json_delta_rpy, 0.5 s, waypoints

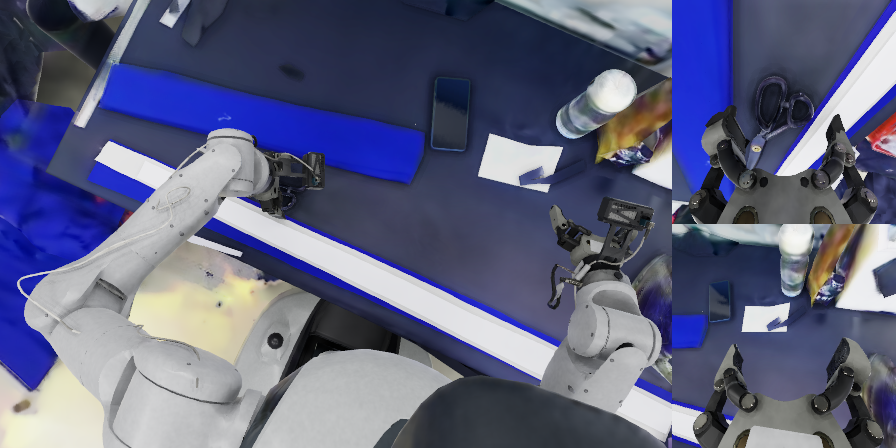R 457 -246 187, 80 12 -58, 14 -99 -1, 121. L 311 303 30, 7 -23 -97, -92 -38 2, 110. Camera 217 140 1033, 7 3 -100, 37 -93 0

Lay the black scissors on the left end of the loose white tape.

{"left": {"position": {"x": -0.2, "y": -1.0, "z": -12.7}, "rotation": {"roll": -0.2, "pitch": 0.1, "yaw": 0.2}, "grip": 0.58}}
